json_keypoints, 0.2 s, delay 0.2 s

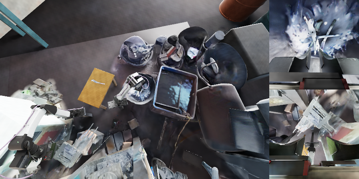R 276 -273 589, 48 -1 -88, -1 -100 0, 87. L -150 502 77, -22 13 -97, 54 84 -1, 31. Camera 221 358 1477, -26 7 -96, 24 97 1
{"right": {"points": [218.9, -272.3, 694.4, 276.5, -219.5, 588.8, 275.5, -326.5, 589.0]}, "left": {"points": [-123.8, 486.3, 193.0, -136.0, 523.6, 76.8, -163.6, 481.1, 77.1]}}

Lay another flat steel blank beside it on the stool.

{"right": {"points": [218.8, -272.2, 694.6, 276.5, -219.4, 589.0, 275.4, -326.4, 589.1]}, "left": {"points": [-119.3, 483.4, 169.0, -133.1, 519.6, 52.6, -159.0, 475.9, 53.1]}}
